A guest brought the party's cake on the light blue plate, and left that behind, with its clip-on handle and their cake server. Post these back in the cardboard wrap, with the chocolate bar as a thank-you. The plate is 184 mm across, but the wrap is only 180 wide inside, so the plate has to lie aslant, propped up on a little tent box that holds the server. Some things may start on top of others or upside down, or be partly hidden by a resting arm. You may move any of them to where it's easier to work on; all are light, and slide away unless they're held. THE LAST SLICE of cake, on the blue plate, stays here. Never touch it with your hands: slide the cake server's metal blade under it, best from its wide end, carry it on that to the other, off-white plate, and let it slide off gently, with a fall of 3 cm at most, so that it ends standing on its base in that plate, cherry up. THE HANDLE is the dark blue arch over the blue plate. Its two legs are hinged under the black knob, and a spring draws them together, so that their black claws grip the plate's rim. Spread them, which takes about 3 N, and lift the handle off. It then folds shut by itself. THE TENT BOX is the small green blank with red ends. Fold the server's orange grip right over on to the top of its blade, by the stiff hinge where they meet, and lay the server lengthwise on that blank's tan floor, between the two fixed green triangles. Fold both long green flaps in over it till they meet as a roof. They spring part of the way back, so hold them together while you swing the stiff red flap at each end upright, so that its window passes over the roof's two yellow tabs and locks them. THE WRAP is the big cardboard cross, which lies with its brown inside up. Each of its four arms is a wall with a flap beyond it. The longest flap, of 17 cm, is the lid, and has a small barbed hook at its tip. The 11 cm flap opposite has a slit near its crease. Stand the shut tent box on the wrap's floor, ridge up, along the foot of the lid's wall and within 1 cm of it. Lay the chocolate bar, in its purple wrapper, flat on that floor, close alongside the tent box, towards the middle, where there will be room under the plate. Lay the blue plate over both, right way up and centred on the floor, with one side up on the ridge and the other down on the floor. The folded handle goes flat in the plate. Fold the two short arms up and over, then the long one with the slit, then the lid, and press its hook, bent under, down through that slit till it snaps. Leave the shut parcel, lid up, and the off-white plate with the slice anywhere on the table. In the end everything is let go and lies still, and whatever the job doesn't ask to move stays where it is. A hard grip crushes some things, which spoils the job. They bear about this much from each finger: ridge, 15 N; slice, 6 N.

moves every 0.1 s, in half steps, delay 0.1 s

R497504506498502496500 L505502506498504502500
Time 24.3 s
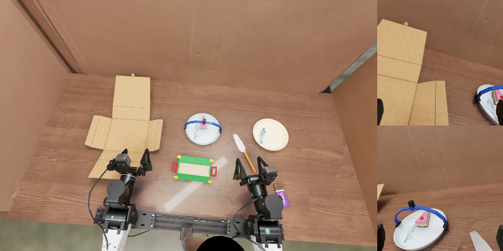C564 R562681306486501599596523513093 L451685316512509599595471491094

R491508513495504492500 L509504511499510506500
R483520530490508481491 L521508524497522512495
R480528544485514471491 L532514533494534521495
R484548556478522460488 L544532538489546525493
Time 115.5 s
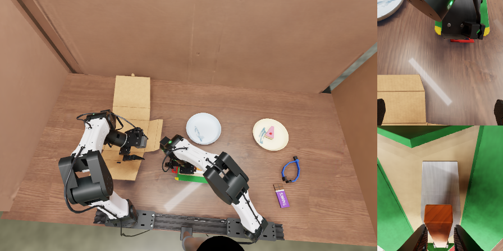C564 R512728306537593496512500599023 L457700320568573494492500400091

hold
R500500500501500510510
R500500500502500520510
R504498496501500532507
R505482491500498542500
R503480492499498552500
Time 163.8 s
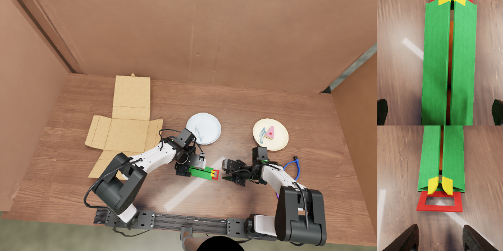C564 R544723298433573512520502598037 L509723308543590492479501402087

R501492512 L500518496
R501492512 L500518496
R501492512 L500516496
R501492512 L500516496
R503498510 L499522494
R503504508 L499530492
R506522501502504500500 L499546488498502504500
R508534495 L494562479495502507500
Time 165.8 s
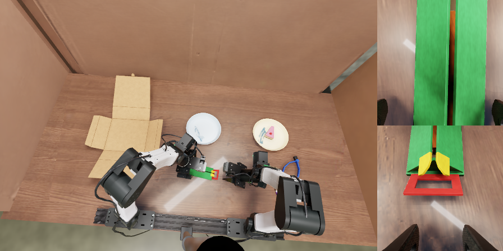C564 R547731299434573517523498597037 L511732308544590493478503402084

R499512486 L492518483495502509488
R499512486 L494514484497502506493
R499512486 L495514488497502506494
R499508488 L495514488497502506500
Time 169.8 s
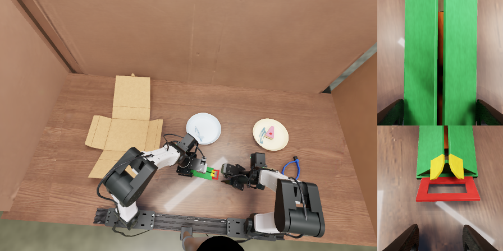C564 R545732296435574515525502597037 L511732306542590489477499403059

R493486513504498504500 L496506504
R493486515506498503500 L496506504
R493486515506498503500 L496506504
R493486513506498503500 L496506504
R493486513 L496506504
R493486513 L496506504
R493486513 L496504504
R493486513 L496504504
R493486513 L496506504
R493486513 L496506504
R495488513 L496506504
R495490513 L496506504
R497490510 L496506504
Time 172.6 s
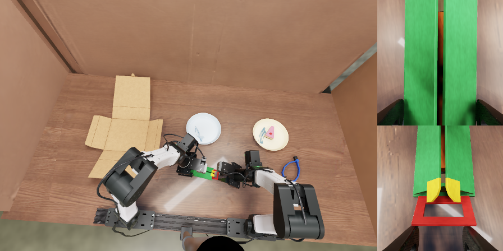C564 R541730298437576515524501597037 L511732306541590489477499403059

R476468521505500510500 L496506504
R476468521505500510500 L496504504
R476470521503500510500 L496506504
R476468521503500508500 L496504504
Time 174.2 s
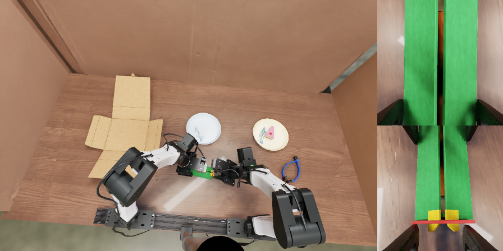C564 R535727300438577515525502597037 L510732306541591490477499403059

L500506500
R512498499 L500506500
R524498496 L500506500
R522498498 L500504500
R522494502 L500506500
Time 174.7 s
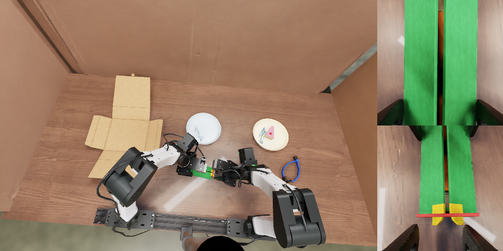C564 R536727299438577513525504597037 L510732306541591490477499403059

R520492500 L500504500
R520490502506498499500 L500506500
R521488506508498499500 L500506500
R521488506508498499500 L500504500
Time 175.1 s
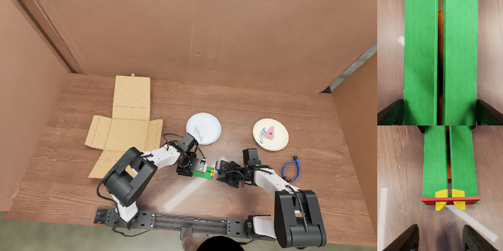C564 R539726297437577513525505597037 L510732306541591490477499403059

R521488508508498499500 L500504500
R519488510508498499500 L500506500
R513490513508498499500 L500506500
R509490513506498499500 L500506500
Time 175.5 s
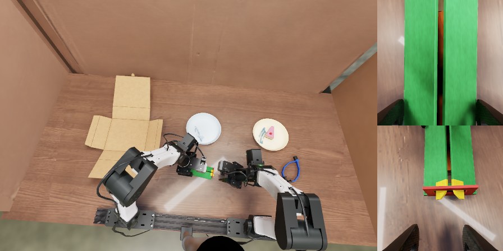C564 R542726297437577513525504597037 L510732306541591490477499403059

R505492512 L500506500
R505492512 L500506500
R505494512 L500506500
R505494512 L500506500
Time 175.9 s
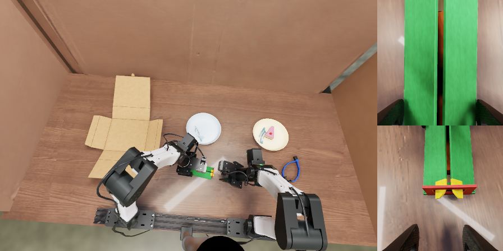C564 R542725297437577513524503597037 L510732306541591490477499403059

R505494512 L500504500
R505494512 L500506500
R505494512 L500506500
R505496510 L500504500
R502498504 L500506500
L500506500
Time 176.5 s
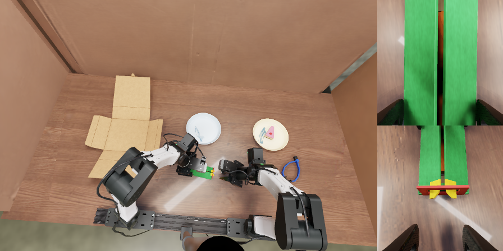C564 R542725298437577514524502597037 L510732306541591490477499403059

L500506500
L500504500
R506488499 L500494500
R512476499 L500484500
R532450501 L500454502
R547430503506500499500 L502426504
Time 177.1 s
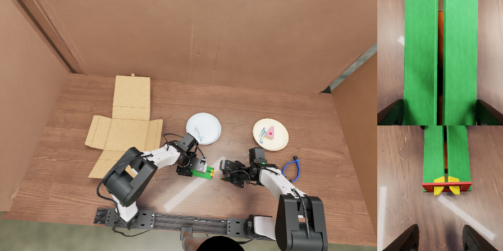C564 R544722297437577512525505597037 L510732306540591489477498403059

R559444502505512493500 L503402514508500495500
R560466500501522486500 L509384525513500489500
R567490487490530481507 L492392543514498484500
R577504482484536478507 L467410552513496487500
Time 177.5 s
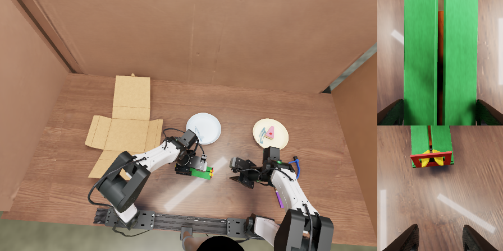C564 R553713296440578517534505594038 L508722305535592486477494403059

R559508488486526481500 L470436543509498487500
R553510489486524483500 L464452546511498487500
R553508487484524484500 L455458551511500485500
R559508484484528482500 L441460556509498487500
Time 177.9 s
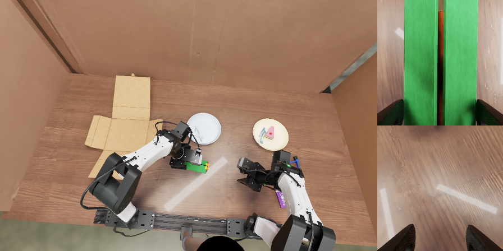C564 R561713293448583520547508588043 L501717311536593488480495402059

R561508484484530482508 L440460560509500485500
R562508482482530482508 L442466560509502485500
R562508480482530482500 L440474558509502487500
R562508482482530482500 L437482555507502489500
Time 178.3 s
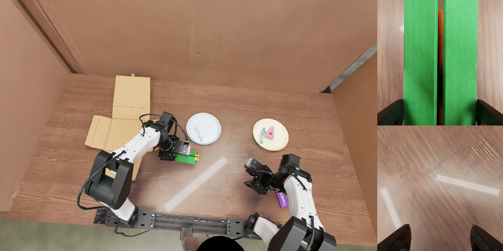C564 R570713291457588521560511579050 L489714320537592491483497401059

R562508480482530480500 L435484551505502489500
R562506480482530482500 L435482553505500489500
R564506477480530482508 L435482555505500489500
R564506477480532482508 L435482555505500489500
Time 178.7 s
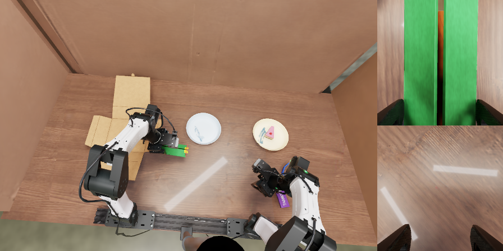C564 R579713288466592521572511569052 L477714328537592491485497401059

R564508477480532482500 L435484555507500489500
R562510476478532482500 L435484555507500489500
R562510474478532484500 L433484553507500489500
R561510472476532484500 L433484555507500489500
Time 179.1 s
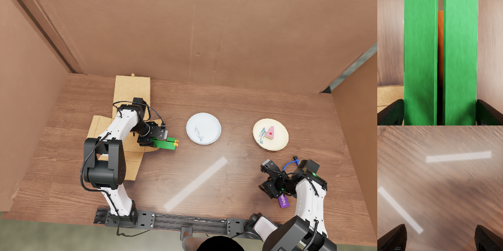C564 R588713286476595520582509556057 L465714336538592492487496401059

R561510472476532484508 L433484555507498489500
R561510472476532484508 L431484555507498489500
R561510472476532486500 L431484553507498491500
R563510471476532486505 L431484553507498491500
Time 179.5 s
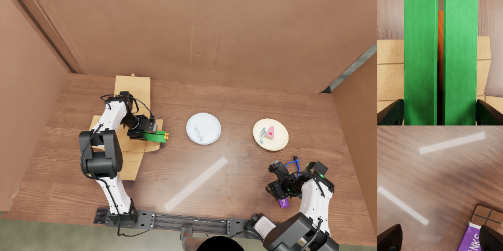C564 R596713283485598515590507543064 L453714344539592492489496401059

R563510471476534484505 L429484556507498491500
R563510471478534484500 L429486556507496491500
R557514472478532486500 L427486554509496493500
R554516474478530486500 L427486552507496493500
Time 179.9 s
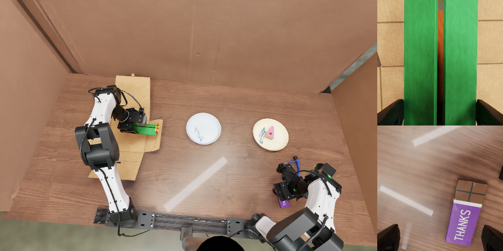C564 R604714280492599509596505528068 L441713353540591493491496400059

R550518477480528486500 L427486552507496493500
R540528482485520488500 L425494552508496495500
R531534485487514491500 L428500548508496495500
R516536484489508495500 L442500538508496495500
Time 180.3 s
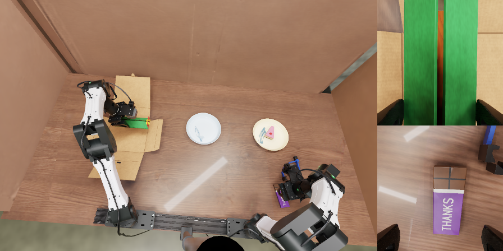C564 R611716279499600505598501518068 L430713361541591494493496400059

R506534481488508499500 L457512529508496495500
R498532478488506501500 L470518519508498495500
R494532477488506501500 L479520510506498495500
R494530479488506501500 L483510508506498495500
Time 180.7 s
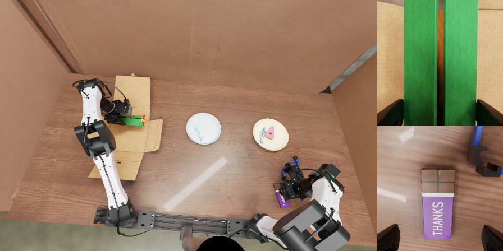C564 R613718279501600505599499517068 L424717365542591494493497400059

R496526478488506501500 L485508508506496495500
R496524478488504501500 L487508507506496497500
R496524478488504501500 L486512505506496497500
R494522479488504501500 L490514499502496496500
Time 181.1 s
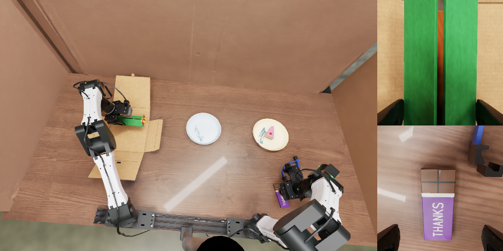C564 R613718279501600505599499516068 L423720366541591496493498400059

R494522479488504503500 L491514493499496494500
R494522481490504503500 L491512495499496494500
R494522481490504503500 L491516493499496494500
R494522481490504501500 L491514493499496494500
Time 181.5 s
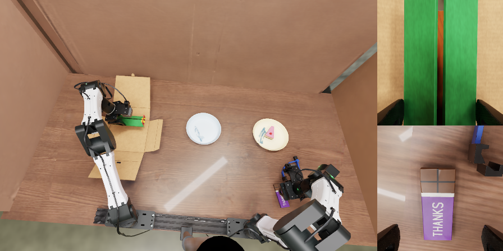C564 R613718279501600505599499516068 L423721367541591496493499400059

R494522481490504501500 L491510493499496494500
R494522481490504501500 L491504493499496494500
R494522481490504503500 L491504495499496494500
R494522481490504503500 L491504495502496496500
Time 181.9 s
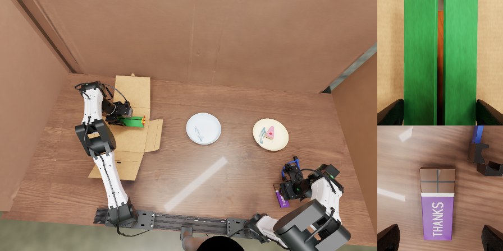C564 R613719279501600504599499516068 L423722366541591496493499400059

R494518483490504501500 L490504497502496496500
R496514484492504501500 L491500495501496494500
R497514486492504501500 L491496495502496496500
R497512488492502501500 L490496497502496496500
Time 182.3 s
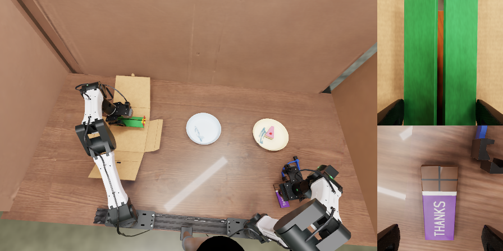C564 R613719278500600503599499515068 L423723366541591496493499400059

R497512488492502501500 L491496495502496496500
R497512488492502501500 L490496497502496496500
R497512488492502501500 L492496497502496496500
R497512488492502501500 L490494497502496496500
R497512490494502501500 L490494497502496496500
R497508492 L490494497502496496500
R500504496 L490494497502496496500
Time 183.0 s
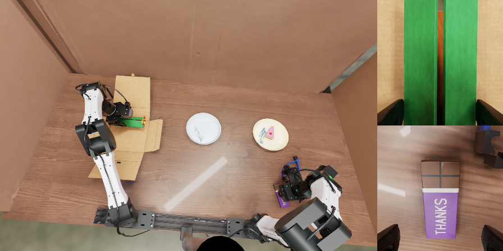C564 R612721277500600500599500515068 L423723366541591496493498400059

L490494497502496496500
L492496497502496496500
L498496498
L504496500
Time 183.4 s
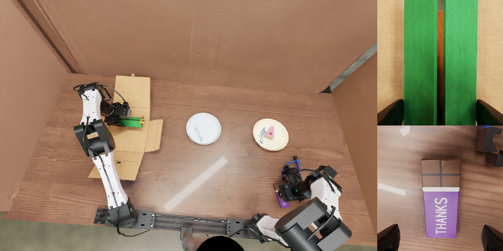C564 R612721277500600500599500514068 L421723366541591496495499400059

L508496499
L508496501
L508496499
L506496501
L506496499
R500504500 L508500501
R500508498 L508504501
R500520496 L508516499
